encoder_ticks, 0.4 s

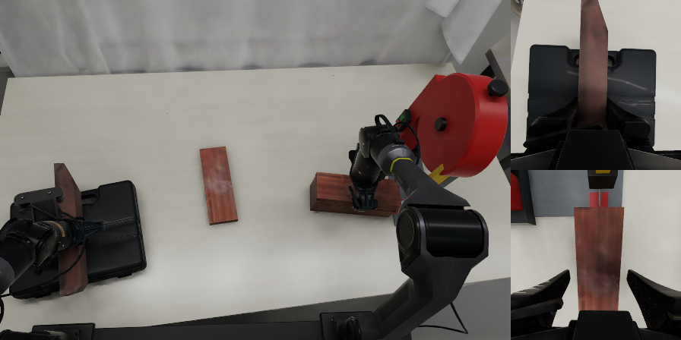R joints -3 107 -66 -12 57 99, 328 -357 87, -3 -18 -98, -99 11 1, 99. L joints -8 73 -25 16 29 -33, 227 297 90, 34 9 -94, 22 -98 -2, 40. Camera -9 -7 869, 44 -11 -89, -5 -99 10
2019,3264,1294,1915,2692,3179,99,1957,2882,1764,2228,2373,1671,40

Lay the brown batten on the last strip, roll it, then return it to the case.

2045,3168,1249,1898,2783,3199,99,1860,2867,1659,2223,2513,1605,20
